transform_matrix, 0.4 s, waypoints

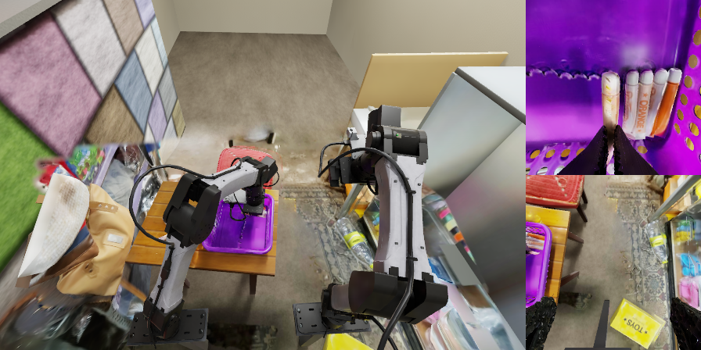R 275 -275 307, 43 0 -90, -1 -100 -1, 94. L 343 -20 36, 0 1 -100, 98 -17 0, 7. Camera -125 -19 810, 64 -4 -76, -5 -100 1
right matrix: 0.902 -0.008 0.432 0.275 -0.010 -1.000 0.002 -0.275 0.432 -0.006 -0.902 0.307; gripper: 0.094
left matrix: 0.174 0.985 -0.001 0.343 0.985 -0.174 0.006 -0.020 0.006 -0.003 -1.000 0.036; gripper: 0.007

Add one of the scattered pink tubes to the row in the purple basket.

right matrix: 0.902 -0.008 0.432 0.275 -0.010 -1.000 0.002 -0.275 0.432 -0.006 -0.902 0.308
left matrix: 0.176 0.984 -0.004 0.340 0.984 -0.176 0.009 -0.024 0.008 -0.006 -1.000 0.018; gripper: 0.001
